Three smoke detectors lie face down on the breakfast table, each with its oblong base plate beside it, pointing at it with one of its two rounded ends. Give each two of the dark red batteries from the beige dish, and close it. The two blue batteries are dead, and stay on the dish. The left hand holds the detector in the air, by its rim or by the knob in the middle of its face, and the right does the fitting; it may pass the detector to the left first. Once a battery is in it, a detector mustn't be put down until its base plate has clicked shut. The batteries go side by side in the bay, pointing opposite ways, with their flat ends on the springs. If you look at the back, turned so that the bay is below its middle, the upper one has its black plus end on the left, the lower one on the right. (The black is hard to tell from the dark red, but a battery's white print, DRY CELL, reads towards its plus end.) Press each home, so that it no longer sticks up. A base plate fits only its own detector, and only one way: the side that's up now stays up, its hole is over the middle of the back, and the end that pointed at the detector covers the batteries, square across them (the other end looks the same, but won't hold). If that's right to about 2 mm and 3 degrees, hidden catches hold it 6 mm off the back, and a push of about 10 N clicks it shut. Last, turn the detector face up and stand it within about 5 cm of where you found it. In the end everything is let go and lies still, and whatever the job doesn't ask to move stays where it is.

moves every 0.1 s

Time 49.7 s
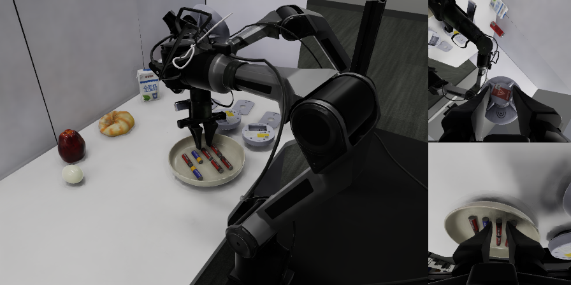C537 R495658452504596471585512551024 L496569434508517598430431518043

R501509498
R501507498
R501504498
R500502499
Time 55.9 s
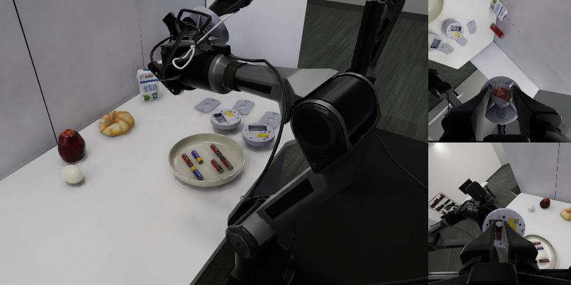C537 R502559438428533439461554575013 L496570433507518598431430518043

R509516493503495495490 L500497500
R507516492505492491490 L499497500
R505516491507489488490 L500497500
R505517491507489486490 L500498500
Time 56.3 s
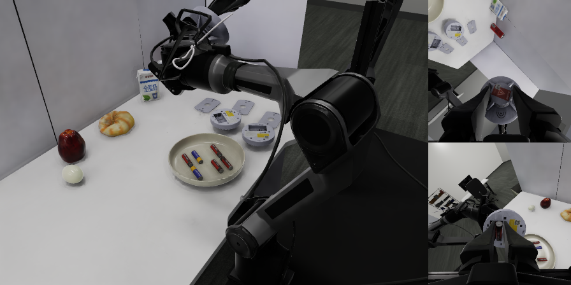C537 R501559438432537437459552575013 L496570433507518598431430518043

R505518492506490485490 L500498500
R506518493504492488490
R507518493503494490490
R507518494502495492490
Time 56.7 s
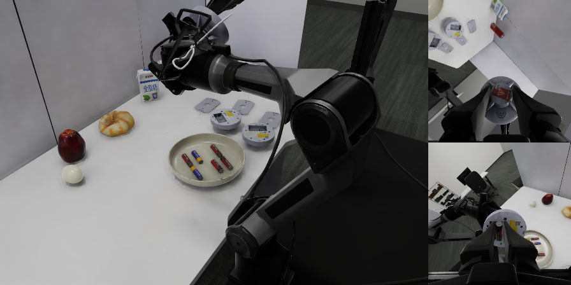C537 R501559437436542436459552575013 L496570433507518598430430518043

R507518494502496492490
R508518494502496493490
R508518494502496493490
R503511496502496493490
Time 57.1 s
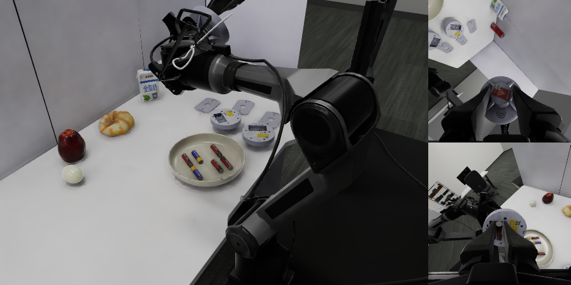C537 R501560437438544435459553575013 L496570433508518598431430518043

R498503498502497494490
R496498500502497495490
R495495501501498497490
R496495502
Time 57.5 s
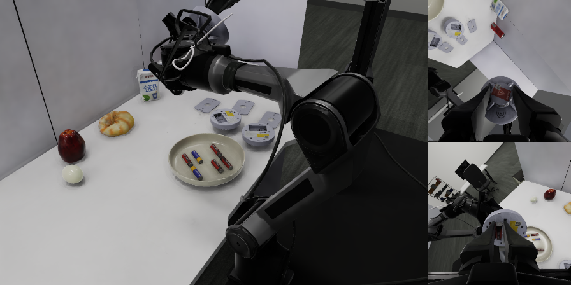C537 R500559437442548434459553574013 L496570433507518598430431518043

R497496502
R498496502
R498497502
R498497502
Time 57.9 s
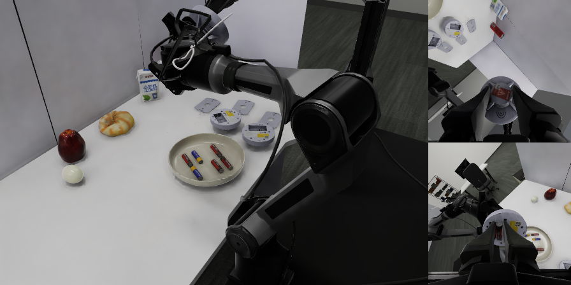C537 R500559437443548434459554574013 L496570433507517598430431517043

R498497502
R498497501
R498498501
R498498501
R499499501
hold
R500499501500501501514
R499499501500501501509
R499499501500501501505
L501502500
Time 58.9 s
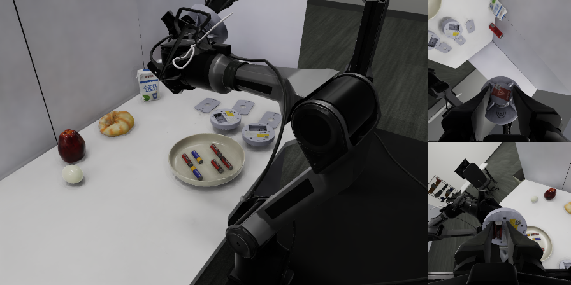C537 R500559437443549434460554574021 L495569433506517598430430516043

L501502500
L501502500
R508495506497503502500 L501502500
R517491511494505503500 L501502500
R518490512495504503500 L501502500
R516485511497503505500
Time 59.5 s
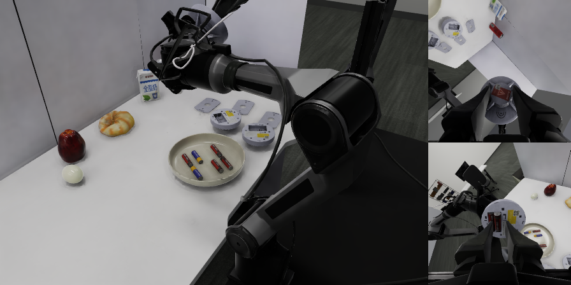C537 R504561438442547434463557573021 L495569433506517598430430517043

R509487507498502505500
R504491504499501504500
R500492502499501504500
R499491501499501504500
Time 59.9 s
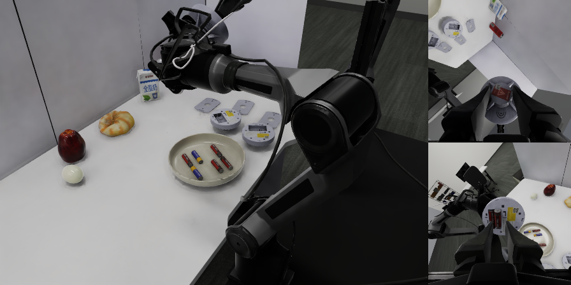C537 R506561439441547434462557573021 L496569433507517598430430517043

R498491499499501504479
R496492497499501503479
R493495495499501503493
R491497492499501503500
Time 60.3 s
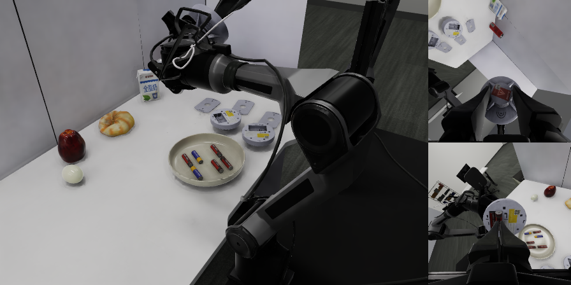C537 R505561438441546434462556573000 L496569433507517598430430517043

R485503491
R481507491
R480509493
R481510496
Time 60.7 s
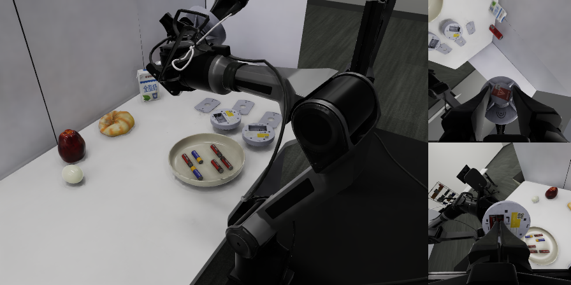C537 R501563435439545434461556573000 L494570433504518598430431516043

R486508496 L504498501
R490506496 L508496501
R492505496 L510496501501504500490
R493505496 L509496501501504500490
R505494503 L509496501501503500490
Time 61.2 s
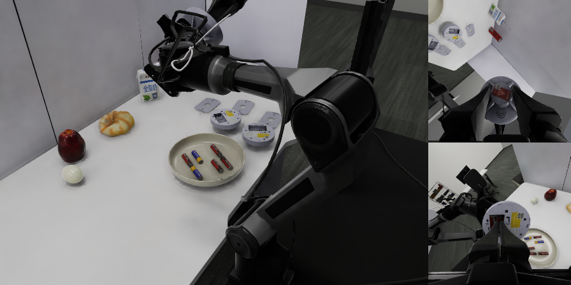C537 R500563435439544435461555574000 L493571433503518598429431515043

R517484510 L509496501501503500490
R528488512 L508496501501503500490
R535493511 L503497499
R532496510 L493499498
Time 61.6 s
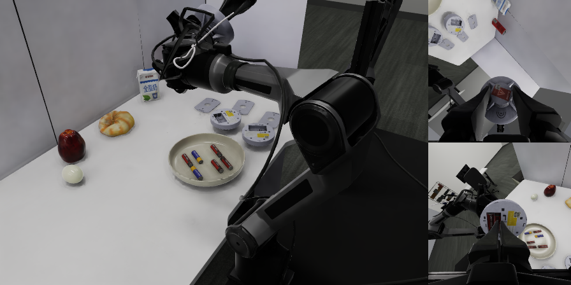C537 R508563438440546435462556574000 L499569434511517598431431520043

R528496507 L488501499499495500490
R517493505 L489502500499495500490
R510492503 L490502500499496500490
R505492502 L492502500499497500490
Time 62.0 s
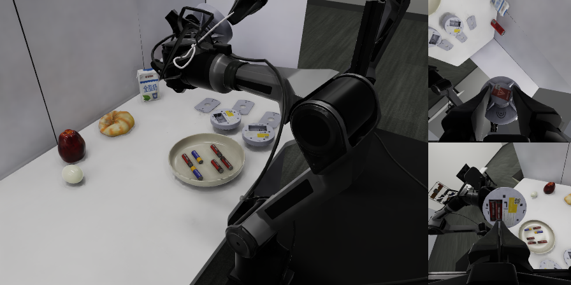C537 R512563439440546435462556574000 L497569434509517598431430518043

R504492502 L495502500
R504492502 L497502500
R504491502 L499502500
R503493501
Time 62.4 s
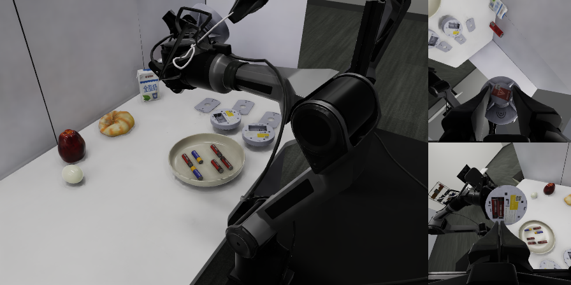C537 R513562439439545434462556573000 L496569434507517598430430517043

R502495501
R501497501
R500497500
R500498500
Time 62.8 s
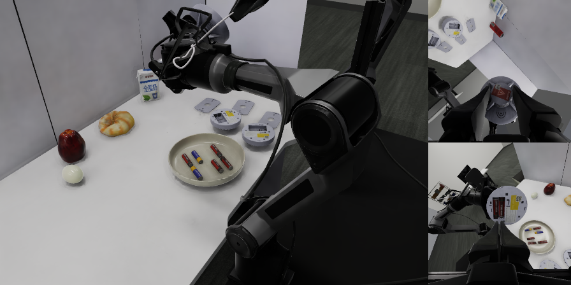C537 R513562439439544434461556573000 L496569434507517598430430517043

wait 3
R502501511499503495500
R504504522498506491500
R496520535496513481514
R488537542495519472510
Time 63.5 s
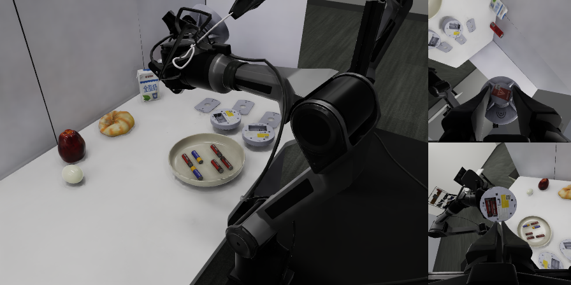C537 R513563447439549438474562574007 L496569434507517598430431517043

R479554548494526465514
R474567551493530461508
R473573553492534460514
R475575553493535461511
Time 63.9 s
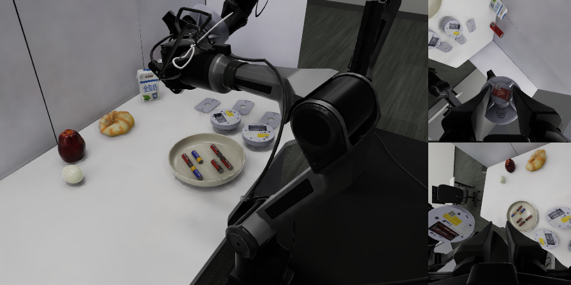C537 R505582463445569453526567569025 L496569434507517598430431517043

R479575552493537463515
R481575553494538464510
R484574553495540466514
R485574554496541467510
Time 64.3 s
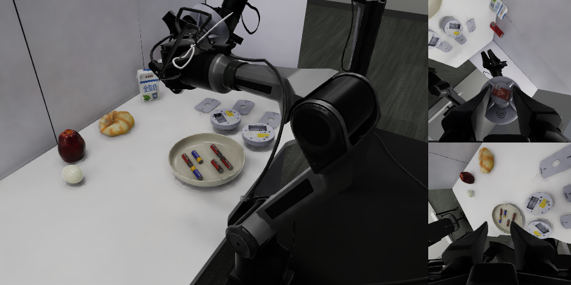C537 R498605479459586469575551542044 L496569434507517598430431517043

R488572554498543469515
R490570555499544471511
R494566556501545473514
R497563557502546474510
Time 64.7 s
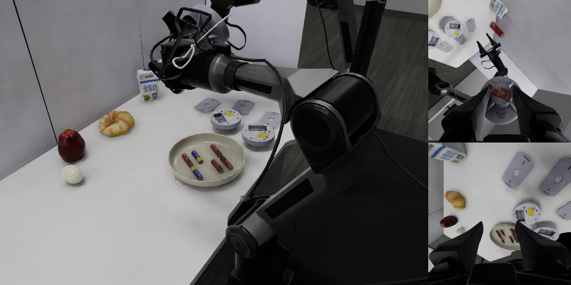C537 R494627497476596484597524498063 L496569434507517598430431518043

R501562555504545476515
R504562553505544478511
R507560542505535483505
R508557532505527487500
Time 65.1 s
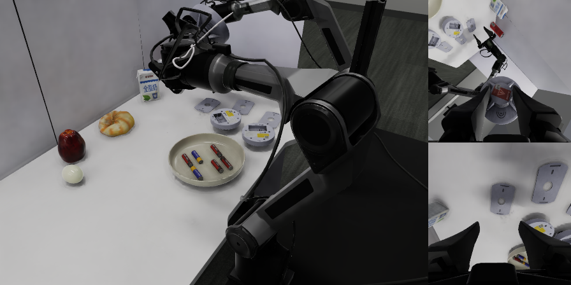C537 R494645512493600496590504456076 L496569434507517598430431518043

R507547519504516491500
R503538512503509495500
R501524507502504498500
R502515505501502499500
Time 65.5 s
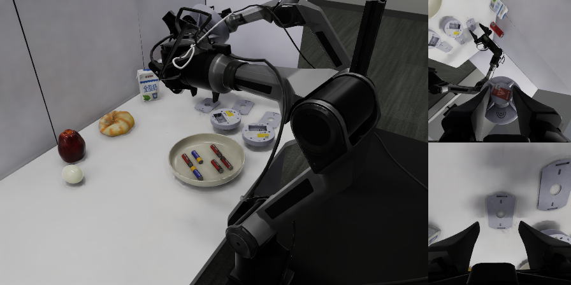C537 R494655515498600498585501448076 L496569434507517598430431518043

R503510504
R505510503
R505510502
R504510501
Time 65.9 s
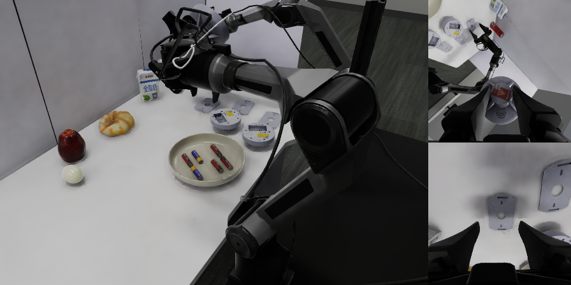C537 R494656516498600498585501447076 L496569434508517598430431518043

R504508501
R503505501
R502502501
hold
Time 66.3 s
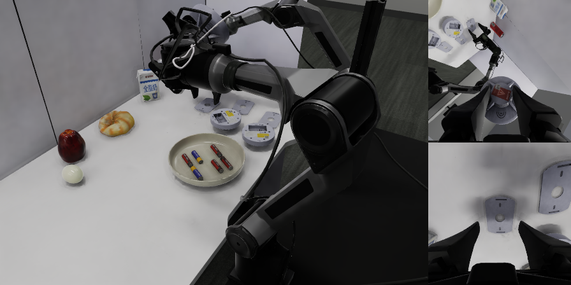C537 R495657516499600499585500447076 L496569434508517598430431518043

hold
hold
R502504502
R505507503
R504509503
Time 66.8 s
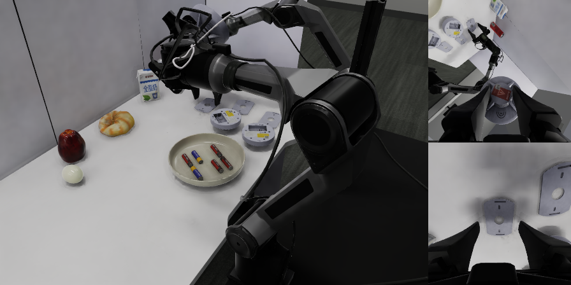C537 R496659517499600499584500446076 L496569434508517598430431518043

R501509502
R499509501
R499511500
R500511500
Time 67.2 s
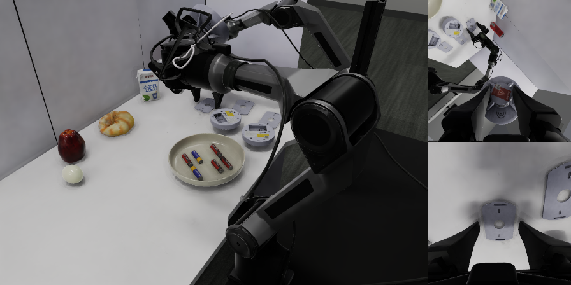C537 R497662517499600499584500446076 L496569434508517598430431518043

R500510500
R500507500
R500506500
R501506499
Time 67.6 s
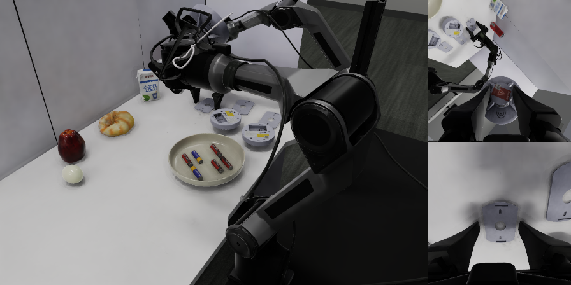C537 R496663517498600499584501446076 L496569434508517598430431518043

R502506499
R502505499
R502505499
R502504499
R502504499
R502504499500500499469
R502504499500500499469
R503504498500500498483
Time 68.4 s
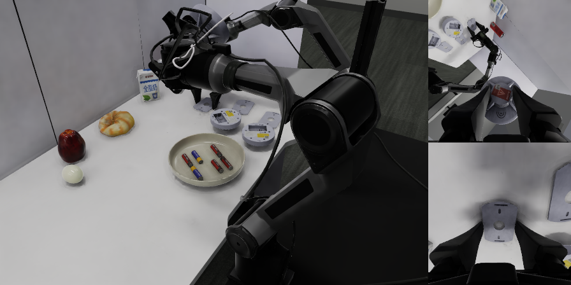C537 R495663517497600500584502446061 L496569434508517598430431518043

R503503498500500498485
R503503498500500498485
R502503499500500499485
R502503499
R502503499
R502496499
R503489499
R502477498
R501466496498499500490
R499447486495498503490
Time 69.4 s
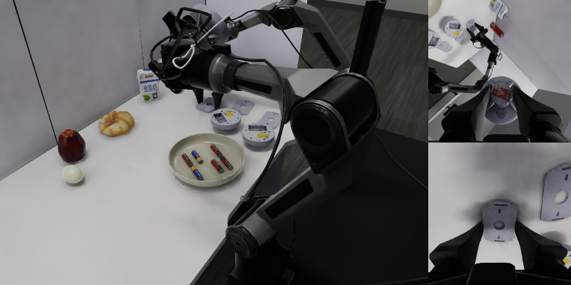C537 R498661516502600498584497446061 L496569434508517598430431518043

R493429478493496509490
R491417462489493517490
R491415448486490521490
R496418439485487523490
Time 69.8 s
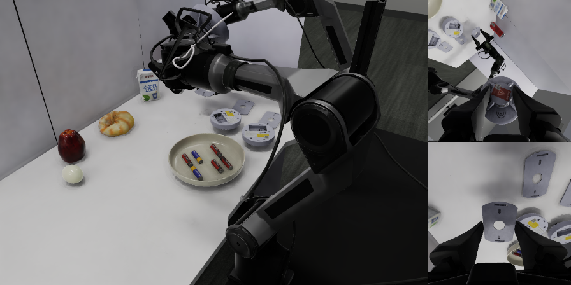C537 R498641505490599486588502452061 L496569434508517598430431518043

R501420437486485523490
R502418439488484525490
R501416443490484526490
R500413445491485528490
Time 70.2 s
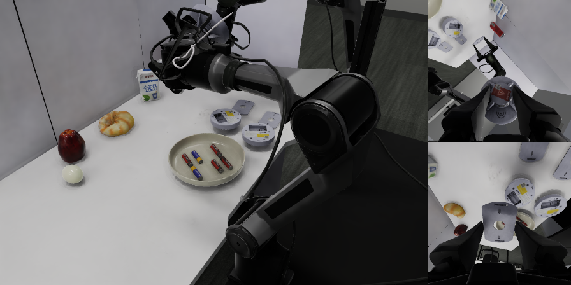C537 R499620487473591470593516466061 L496569434508517598430431518043

R500411447491485529490
R502410447491486530490
R505410448491487530490
R509410447490488530490
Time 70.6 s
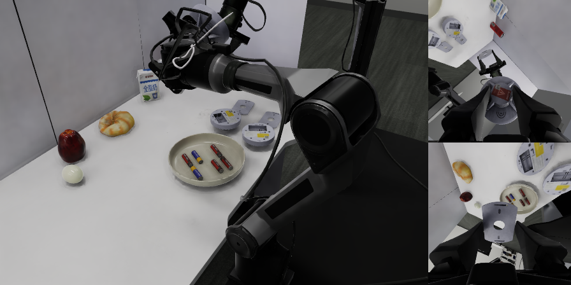C537 R501597470456578456590537477061 L496569434508517598430431518043

R512409448490488530490
R513412449490489530490
R514415450490489530490
R511425453490491527490
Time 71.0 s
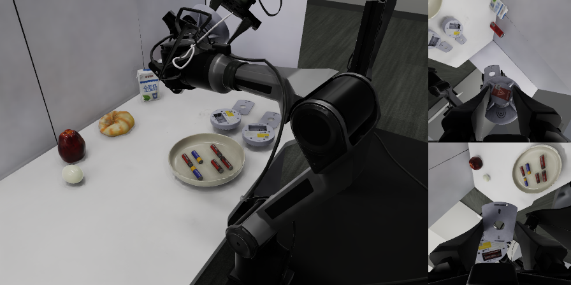C537 R504576454445560442581557483061 L496569434508517598430431518043

R508434455491493525490
R502452463493496519490
R498466470495498515490
R499474483497499511490
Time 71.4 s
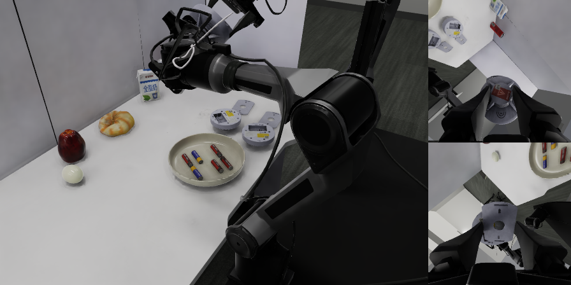C537 R504568442441549435573566484061 L496569434508517598430431518043

R500477491497500508490
R502478496498500507490
R502478498498500506490
R502479499498500506490
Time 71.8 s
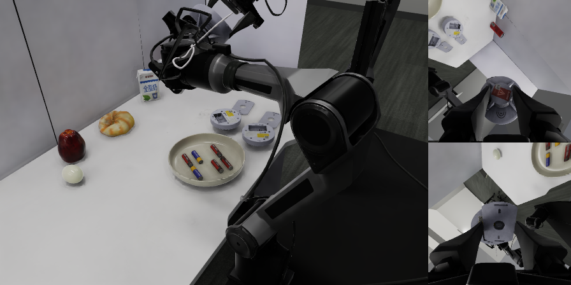C537 R504567441441548435572567484061 L496569434508517598430431518043

R502479499498501506490
R502481499498500506490
R502484499498500505490
R503488499499500504490
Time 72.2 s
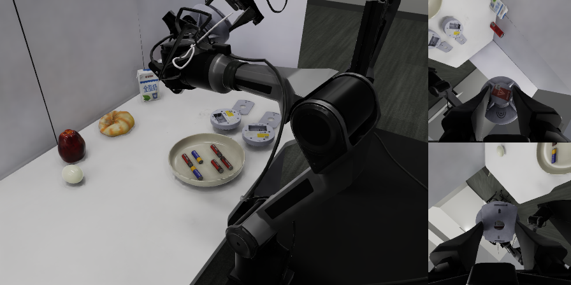C537 R504564441439544434570569482061 L496569434508517598430431518043

R502493500
R501497501
hold
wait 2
R499501498500499502490
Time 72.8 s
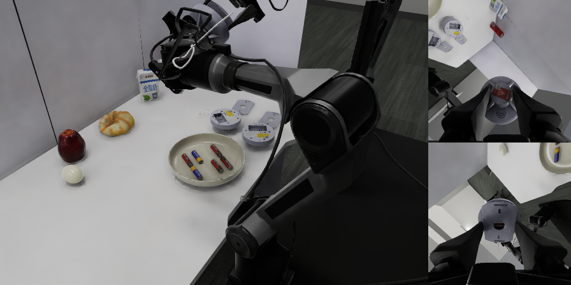C537 R504562441438543434568571482061 L496569434508517598430431518043

R499503496500498503490
R498504496
R498506496
R498506497
